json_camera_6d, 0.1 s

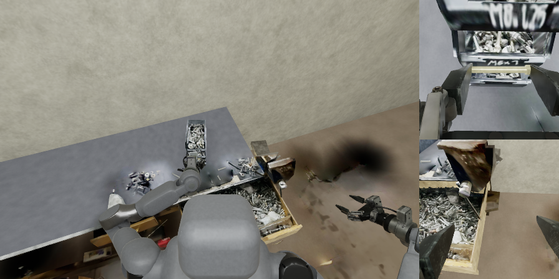R 591 271 974, -41 -20 89, 87 -39 31, 88. L -80 110 1240, 1 -25 97, 100 0 -1, 59. Camera 1166, -1 -62 -79
{"right": {"position": [0.591, 0.271, 0.974], "rotation": [-0.281, -0.899, -0.335, 0.867, -0.388, 0.314], "gripper": 0.088}, "left": {"position": [-0.080, 0.110, 1.240], "rotation": [-0.001, -0.969, -0.245, 1.000, 0.001, -0.008], "gripper": 0.059}}

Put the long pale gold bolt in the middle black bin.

{"right": {"position": [0.591, 0.271, 0.974], "rotation": [-0.281, -0.899, -0.335, 0.867, -0.388, 0.314], "gripper": 0.088}, "left": {"position": [-0.079, 0.108, 1.238], "rotation": [-0.007, -0.968, -0.252, 1.000, -0.005, -0.011], "gripper": 0.018}}
